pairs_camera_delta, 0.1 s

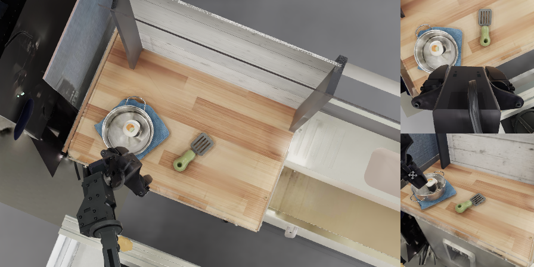R -116 60 1231, 23 -10 97, 69 72 -9, 55. Camera 1351, 0 -12 -99

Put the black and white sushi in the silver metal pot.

position x=+1 y=+3 z=-1 rotation rx=+0.0 ry=+0.5 rz=+0.4 grip=+1
